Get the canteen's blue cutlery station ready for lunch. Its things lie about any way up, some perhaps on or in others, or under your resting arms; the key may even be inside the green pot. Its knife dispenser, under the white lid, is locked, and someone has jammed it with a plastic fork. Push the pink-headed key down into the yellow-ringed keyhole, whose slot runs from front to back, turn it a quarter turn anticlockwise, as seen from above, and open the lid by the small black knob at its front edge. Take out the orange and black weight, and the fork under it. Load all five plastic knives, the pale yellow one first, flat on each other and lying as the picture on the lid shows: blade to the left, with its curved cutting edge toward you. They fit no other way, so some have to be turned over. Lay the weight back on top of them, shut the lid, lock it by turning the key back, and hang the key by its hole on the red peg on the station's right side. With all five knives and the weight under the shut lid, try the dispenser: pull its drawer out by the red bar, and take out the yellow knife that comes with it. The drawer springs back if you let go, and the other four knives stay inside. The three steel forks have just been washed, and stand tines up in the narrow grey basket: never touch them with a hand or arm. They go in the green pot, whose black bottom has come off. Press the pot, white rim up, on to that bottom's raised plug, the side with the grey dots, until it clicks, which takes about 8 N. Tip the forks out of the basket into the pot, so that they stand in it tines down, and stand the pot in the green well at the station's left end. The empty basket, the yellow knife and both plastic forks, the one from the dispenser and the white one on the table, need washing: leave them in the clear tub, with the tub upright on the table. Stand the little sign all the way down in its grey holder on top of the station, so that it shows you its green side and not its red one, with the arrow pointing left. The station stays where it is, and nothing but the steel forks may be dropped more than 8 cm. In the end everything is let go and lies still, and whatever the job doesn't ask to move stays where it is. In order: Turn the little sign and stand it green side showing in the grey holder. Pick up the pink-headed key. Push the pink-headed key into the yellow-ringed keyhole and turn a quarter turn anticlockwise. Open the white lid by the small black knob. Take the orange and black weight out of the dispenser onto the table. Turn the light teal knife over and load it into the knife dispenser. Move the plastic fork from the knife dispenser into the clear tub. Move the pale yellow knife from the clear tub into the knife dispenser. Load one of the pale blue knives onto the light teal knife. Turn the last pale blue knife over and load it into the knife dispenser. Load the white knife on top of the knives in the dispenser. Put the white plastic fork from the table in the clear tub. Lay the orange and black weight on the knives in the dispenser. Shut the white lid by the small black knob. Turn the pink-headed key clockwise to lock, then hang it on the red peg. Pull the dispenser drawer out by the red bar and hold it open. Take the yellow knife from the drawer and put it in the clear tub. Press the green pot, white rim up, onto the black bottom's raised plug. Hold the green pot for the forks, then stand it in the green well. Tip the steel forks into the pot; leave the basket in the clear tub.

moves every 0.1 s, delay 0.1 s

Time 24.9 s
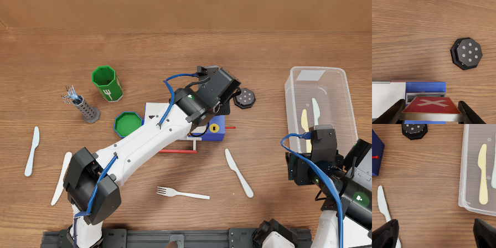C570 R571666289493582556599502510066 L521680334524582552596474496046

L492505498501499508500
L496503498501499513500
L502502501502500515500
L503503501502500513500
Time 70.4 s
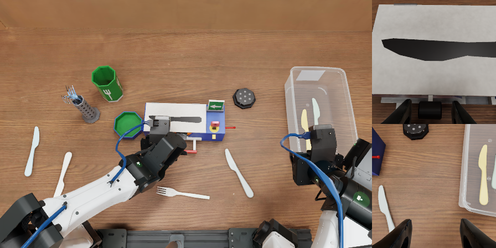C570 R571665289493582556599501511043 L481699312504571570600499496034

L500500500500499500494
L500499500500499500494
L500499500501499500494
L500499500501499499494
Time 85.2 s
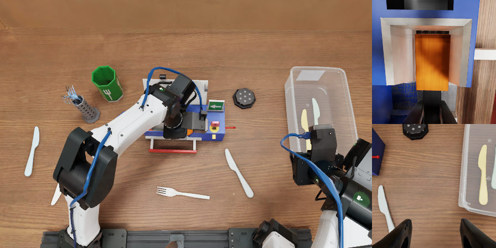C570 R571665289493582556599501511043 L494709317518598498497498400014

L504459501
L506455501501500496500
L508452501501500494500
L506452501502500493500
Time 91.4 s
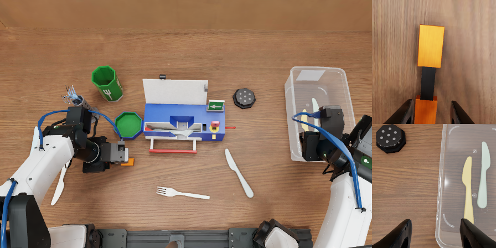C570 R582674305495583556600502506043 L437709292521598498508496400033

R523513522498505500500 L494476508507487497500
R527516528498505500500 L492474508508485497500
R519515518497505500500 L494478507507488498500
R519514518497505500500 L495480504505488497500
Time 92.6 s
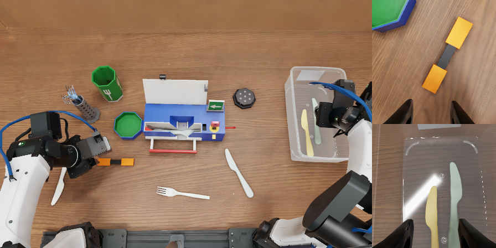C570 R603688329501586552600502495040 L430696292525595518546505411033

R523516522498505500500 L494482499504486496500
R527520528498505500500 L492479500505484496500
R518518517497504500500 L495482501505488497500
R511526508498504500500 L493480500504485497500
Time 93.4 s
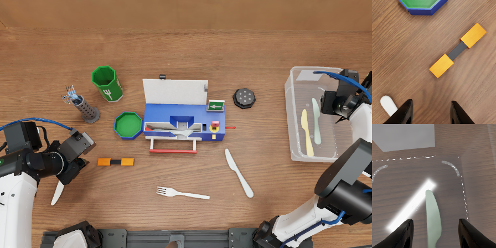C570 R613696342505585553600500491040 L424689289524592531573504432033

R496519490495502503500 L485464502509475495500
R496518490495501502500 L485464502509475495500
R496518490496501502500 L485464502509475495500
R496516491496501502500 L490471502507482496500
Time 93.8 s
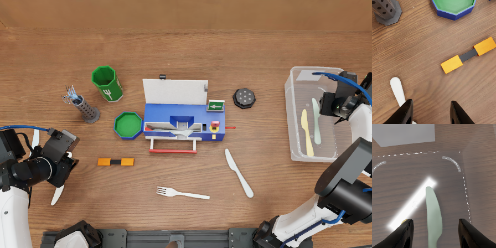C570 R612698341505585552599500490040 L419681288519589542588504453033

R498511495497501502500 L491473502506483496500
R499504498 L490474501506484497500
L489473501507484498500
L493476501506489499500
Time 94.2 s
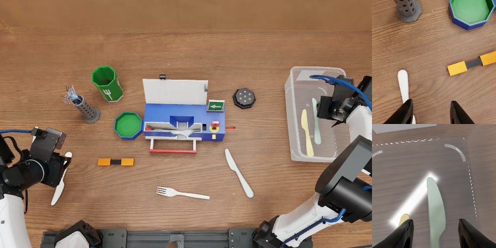C570 R612701339504587549599501489040 L416677288514586548596501470033

L495478501505491499500
L494479502505491499500
L493478502505491500500
L494477501506491500500
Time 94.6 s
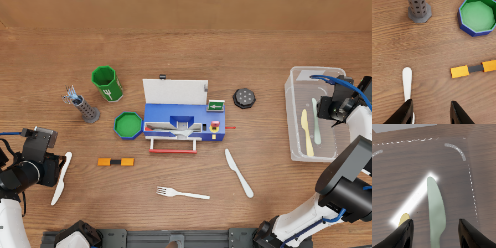C570 R612701339504587549599502489040 L414674288512585551598498480033

L494478500506491500500
L494478500505491500500
L496481501504493501500
L497483502504496501500
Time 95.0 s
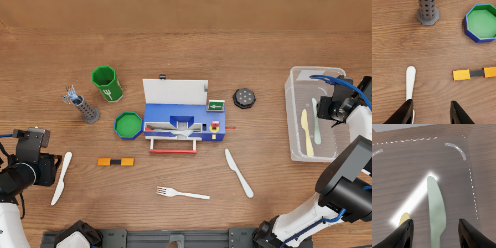C570 R612701339504587549599502489040 L413672287509584553599497488033

L498485501504497502500
L498485501504498503500
L498486502504499503500
L498486502503499503500
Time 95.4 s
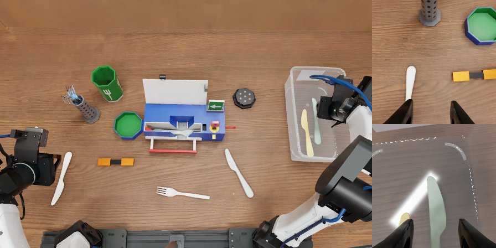C570 R612701339504587549599502489040 L413671287508583555599496491033

L498489501502499502500
L499494500
L500498500
hold
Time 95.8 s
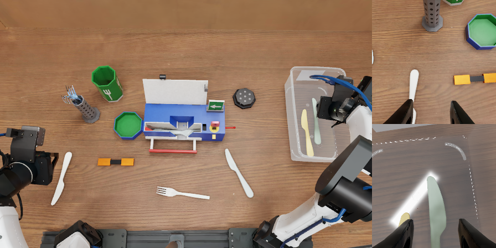C570 R612701339504587549599502489040 L412668288506582557600498491033

hold
hold
hold
hold
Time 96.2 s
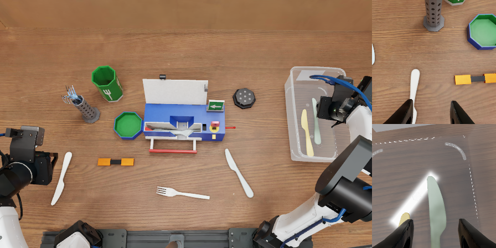C570 R612701339504587549599502489040 L412668288506582557600498492033

R500511499
R501519498
R501520498
R501521498
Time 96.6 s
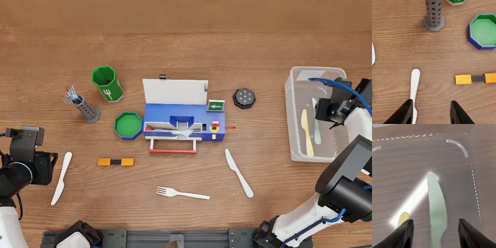C570 R611704339504587549599501489040 L412668288505582556600499492033

R502522499
R502522498499501500500
R502520498
R502517498
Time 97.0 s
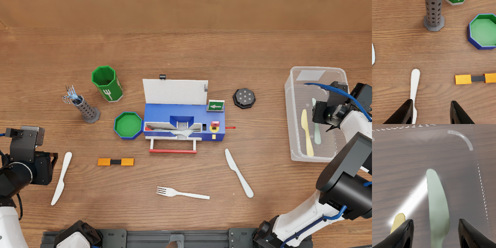C570 R611709338505587550599501489040 L412668288506582556600499492033

R503516499
R503516500
R503516499
R503515499
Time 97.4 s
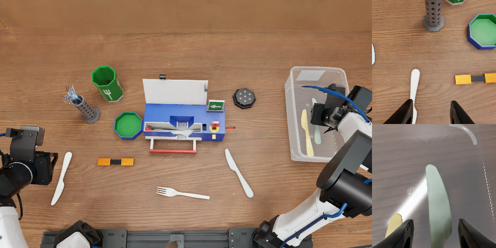C570 R611712338505587550599501489040 L412668288506582556600499492033

R503513499
R503510499
R503508499
R503507500
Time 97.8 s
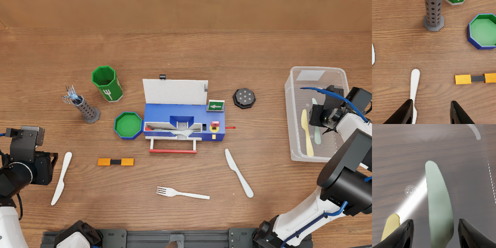C570 R611713338504587550599501489040 L412668288506582556600499492033

R503507500
R503507500
R502506499
R502503499
R501503499
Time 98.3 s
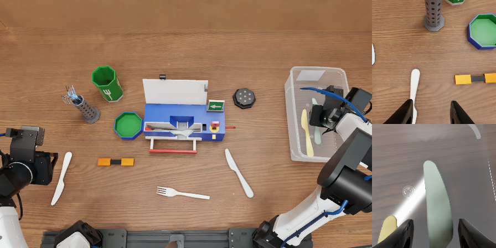C570 R611714338505587550599501488040 L412668288506582556600499492033

R501503499
R501503499
R501503499
R501503499
R500503499
R500503499
R500503499
R500503499
R500503499
R500502499
R500503499
R500502499
R500502499500500501494
R500502499500500501494
R499503499499500501489
R498503499499500501489
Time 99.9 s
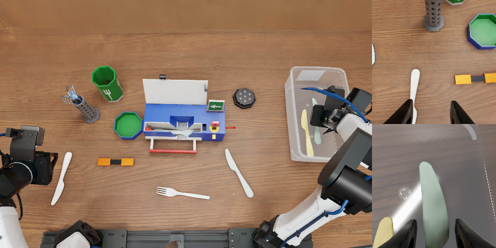C570 R612714338505586550599501488033 L412668288506582556600499492033

R497502499499499501489
R495502499499499501489
R495502499499499501489
R495502500499499501489
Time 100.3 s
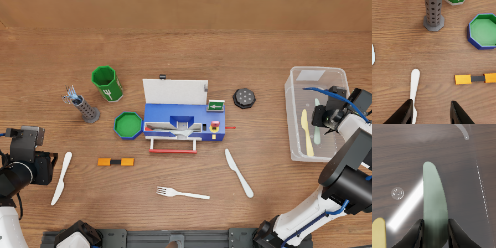C570 R614714338507586550599500487022 L412668288506582556600499492033

R495502500500499501494
R495502500500499501494
R495487500500499501494 L506497501505504501500
R495472500500499501504 L513493503509508501500
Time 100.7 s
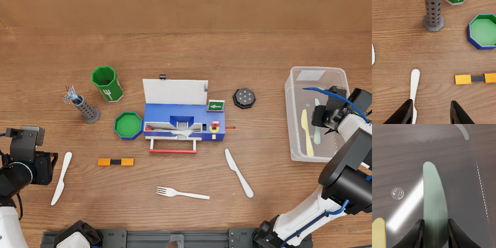C570 R614714338507586550599500487021 L412668288506582556600499492033

R496459501 L518491504511511502500
R500445506504499498500 L523494504512513501500
R506431513508499495500 L524499503511514501500
R511421519511499492500 L524500503511514500500
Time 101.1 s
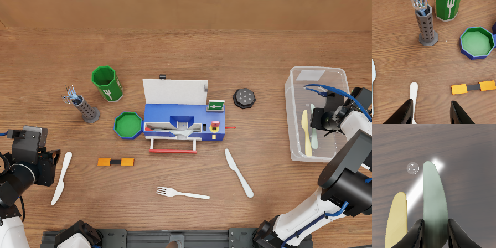C570 R609713333498592539599507487022 L416663289508575566599503484033

R515425524514500490500 L517503502507510500500
R515434524516500489500 L511506500503507499500
R509433519513500492500 L513505501505508500500
R504424516511499494500 L519503503509511501500
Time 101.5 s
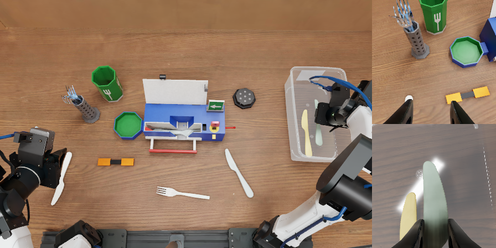C570 R609706334499592540599507487022 L421661290513569571597506477033

R507425519513499492500 L516505502506510500500
R511432523516499490500 L511506499503507499500
R508436518514500492500 L510505500503507500500
R493436513510500497500 L515505501506509501506
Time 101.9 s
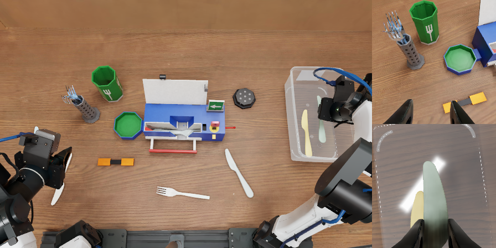C570 R608698334497592538599508487022 L424659291517563576595510470033

R482430513509499500500 L519503502509511501506
R475426514510499502500 L522503502510513501500
R486433517513500499500 L516505501507510500500
R497442518515501496500 L511508499503506499500
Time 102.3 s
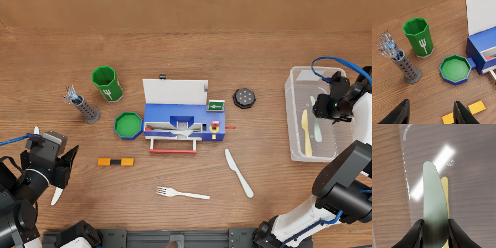C570 R600692332489594531598516487022 L429657293523555580592515463038

R491445513512501499500 L512507500504507500500
R478442508509500502500 L516505501507510501500
R469437510509499504500 L520505502509511501500
R478440513512500502500 L516507501506509500500
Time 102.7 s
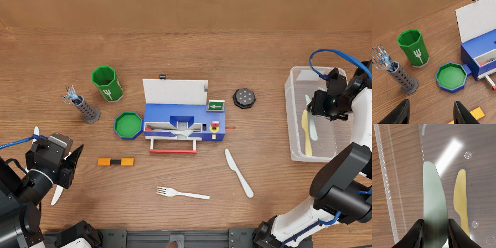C570 R593688331482595526596522485022 L433656293528550582588520458038

R478441513513501503500 L516507500506509500500
R473443509511501505500 L517506501507510500500
R465442508509500507500 L520506501509511500500
R474445511512500504500 L516507500506509500500
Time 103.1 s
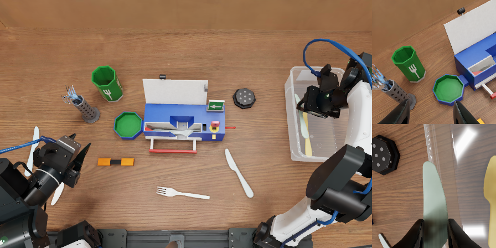C570 R583683329473594521594531483022 L437655295535541584583527452039

R474447511512501504500 L516508499505508499500
R470449506510501506500 L517507501507509500500
R462447505509501508500 L519507501508510500500
R472450508511501506500 L514510500504508499500
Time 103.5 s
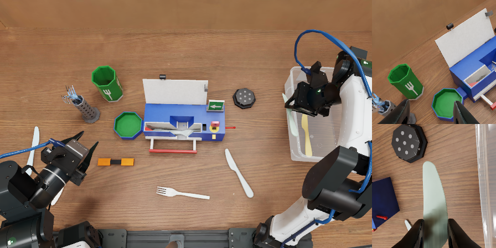C570 R573678328463592515590539480022 L443653296543533584577535447039

R471451508511501507500 L514510499504508499506
R467452506510501508500 L516508500507509500506
R459453504509501510500 L520508500508511500500
R469456506511501507500 L515510500504508500500
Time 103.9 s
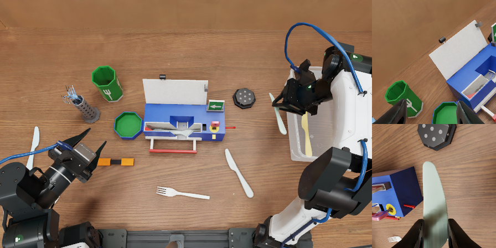C570 R562674327454588510585547478022 L448652297551525583572542444044

R469455505510502508500 L514511500504507500500
R466454503509502510500 L515509501506508500500
R458453502509501512500 L517510501507510500500
R468455504511501509500 L513512500503507500500
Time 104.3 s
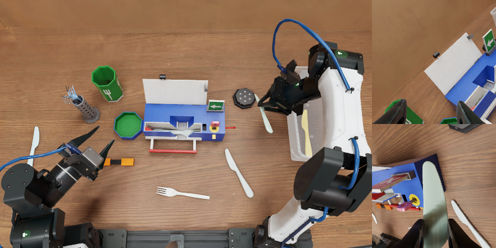C570 R551672326445583505580554473022 L453650297558516580565549442044

R467455502510501510500 L514515501502508500500
R464456500509502512500 L515514503504509501500
R457455499508501514500 L517515503506510501500
R467458499509501511500 L513516501503507501500
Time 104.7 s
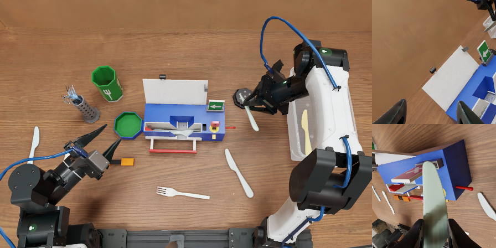C570 R540669325436577501573561470021 L458649298565509575559556442044

R466461497507502512500 L513517500503507501500
R463463496506502513500 L515514502505508502500
R455463494505501516500 L517515502506510503500
R467465495506501513500 L512518501503507503500
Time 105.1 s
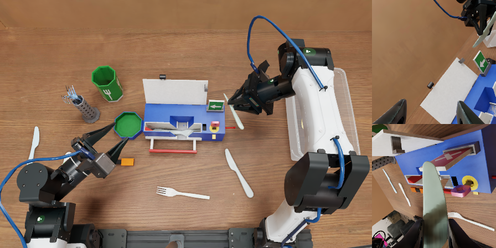C570 R528666324428569498566567466021 L463648299572502570554562443044

R467465494505502514500 L513517500504507503500
R464465495505502515500 L515514500507509503500
R455465492504501517500 L518515501508510503500
R467465492505501514500 L512519500503507503500
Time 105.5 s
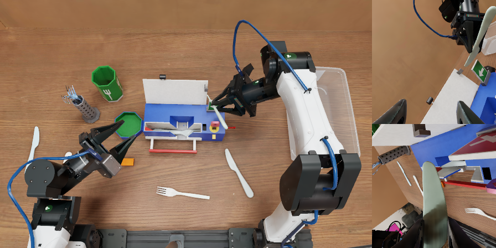C570 R517665323421561495558573462021 L468647300578496563547569445044

R468466491503501514500 L513519499504507503500
R465467493503502516500 L514516499507508503500
R457468490502501518500 L517515499509510503500
R469467488501501515500 L512520499503507503500
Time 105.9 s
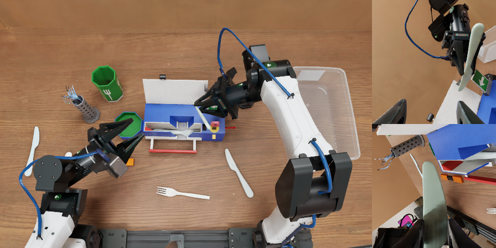C570 R505666322414551494549578460021 L472647301583491555541575449044

R471466488499501514500 L512520498503507503500
R472466491501501515500 L512514497506507503500
R470468490501500515500 L512516498505507503500
R475469488499500513500 L510515498504506503500
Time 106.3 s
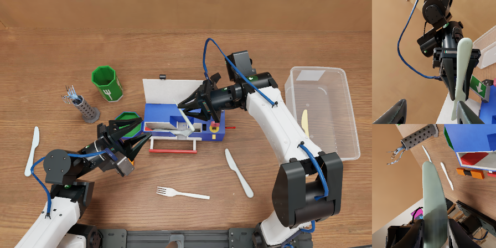C570 R494666320409540492539581456021 L477650302588489547536579451044

R481468489499500512500 L508512498504505503500
R488466491501500509500 L505510498503503502500
R495465493504500507500 L507506499503502502500
R499464495507500506500 L508505500503502502500
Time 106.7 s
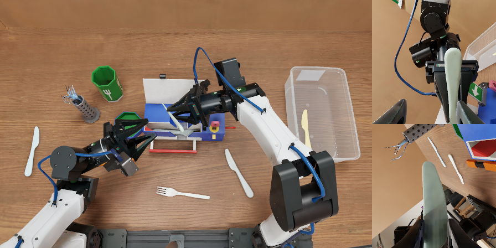C570 R488668318406533490534579448021 L480652302590489541532582452044

R500464496510499506500 L509504502503501501500
R500464496511499506500 L508501504504500501500
R500465497512499506500 L508499504504500501500
R500469496510499505500 L507498506504499501500
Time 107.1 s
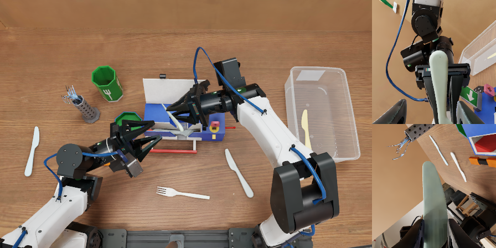C570 R488667318406532490532578447021 L483653301592490538529582451044

R501479497506499503500 L505499506504499500500
R500490499504500501500 L502500506503498500500
R500496501 L500501505502497500500
R500497501 L499499504502497500500
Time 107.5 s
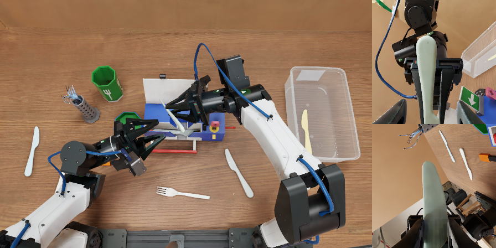C570 R488659317405529491529583453021 L485653302593489535528583452044

R500498501 L498499504502497500500
L498499504502497500500
L498499504502497500500
L499499503
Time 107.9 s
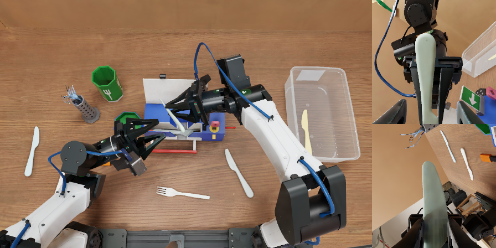C570 R488659317405529492529584454021 L485653302593489536528584453044

L499500502
hold
hold
hold
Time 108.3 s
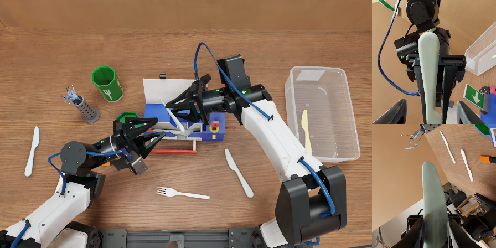C570 R488659317405529492529584454021 L485653303592489538529584455044

hold
hold
L507499504497501499500
L513497508495502498500
L515495510495502498500
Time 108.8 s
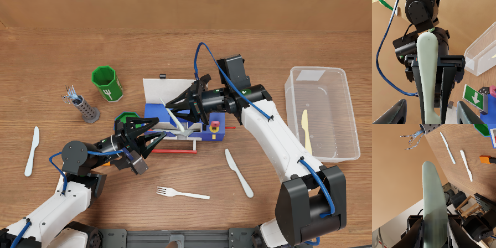C570 R488659317405529492530584454021 L486653303592489537529584454044

L511495510495501498500
L509497508495500498500
L509498506496500498500
L508499505496500499500
